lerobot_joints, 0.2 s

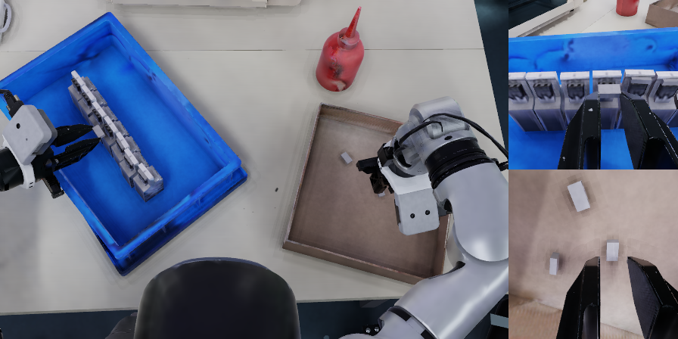R joints -89 -64 86 26 -84 -79 -6, 281 -242 30, 0 0 -100, -22 97 0, 20. L joints -18 45 8 5 -25 18 -63, 326 164 87, 54 -77 -34, -82 -57 -1, 15. Camera -1 0 861, 34 -6 -94, -1 -100 6
{"right_j1.pos": -89.1, "right_j2.pos": -64.4, "right_j3.pos": 86.0, "right_j4.pos": 25.7, "right_j5.pos": -83.6, "right_j6.pos": -78.6, "right_j7.pos": -6.3, "right_grip.pos": 24, "left_j1.pos": -17.9, "left_j2.pos": 45.4, "left_j3.pos": 8.0, "left_j4.pos": 5.4, "left_j5.pos": -24.9, "left_j6.pos": 18.4, "left_j7.pos": -62.9, "left_grip.pos": 19}

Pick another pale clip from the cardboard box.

{"right_j1.pos": -87.4, "right_j2.pos": -64.3, "right_j3.pos": 86.0, "right_j4.pos": 25.5, "right_j5.pos": -82.9, "right_j6.pos": -76.9, "right_j7.pos": -4.8, "right_grip.pos": 25, "left_j1.pos": -18.2, "left_j2.pos": 45.2, "left_j3.pos": 7.6, "left_j4.pos": 5.0, "left_j5.pos": -24.8, "left_j6.pos": 18.8, "left_j7.pos": -62.4, "left_grip.pos": 0}
